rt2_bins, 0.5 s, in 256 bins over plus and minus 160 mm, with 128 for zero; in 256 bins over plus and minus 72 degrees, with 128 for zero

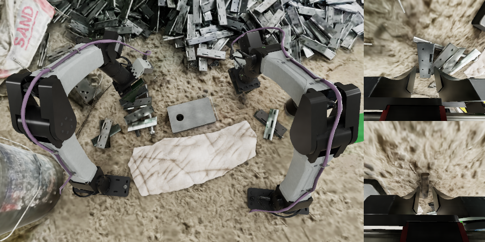R 398 -187 17, 17 7 -98, 39 -92 0, 36. L 350 255 31, -3 -31 -95, -80 -56 21, 51. Camera 57 -3 716, 28 6 -96, 8 -100 -4

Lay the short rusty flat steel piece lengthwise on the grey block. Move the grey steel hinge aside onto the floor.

0 128 127 128 128 128 128 150 128 128 128 128 128 128 105
